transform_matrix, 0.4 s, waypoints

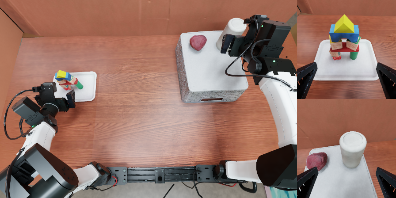R 488 -304 277, 84 -8 -54, -11 -99 -2, 100. L 350 442 126, 86 2 -52, 1 -100 -2, 100. Camera 68 37 784, 35 2 -94, -2 -100 -3
right matrix: 0.532 -0.109 0.840 0.488 -0.076 -0.994 -0.080 -0.304 0.843 -0.022 -0.537 0.277; gripper: 0.100
left matrix: 0.518 0.013 0.855 0.350 -0.011 -1.000 0.022 0.442 0.855 -0.021 -0.518 0.126; gripper: 0.100

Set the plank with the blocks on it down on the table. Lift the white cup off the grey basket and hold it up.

right matrix: 0.519 -0.128 0.845 0.494 -0.071 -0.992 -0.107 -0.312 0.852 -0.005 -0.523 0.286
left matrix: 0.518 0.014 0.855 0.350 -0.011 -1.000 0.023 0.442 0.855 -0.021 -0.518 0.126
